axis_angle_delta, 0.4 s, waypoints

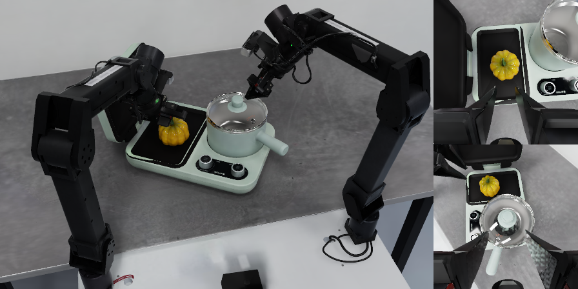R 310 -126 232, 32 42 -85, 78 -62 -1, 61. L 324 106 163, 37 -27 -89, -60 -80 -1, 32. Camera -630 192 963, 71 -17 -68, -23 -97 0

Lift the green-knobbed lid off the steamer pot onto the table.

right position: 1.9 2.1 -3.7; rotation: -0.31 -0.93 0.21 0.3; gripper: 5.2
left position: 0.0 0.0 0.0; rotation: 0.48 0.78 0.41 0.1; gripper: 3.2
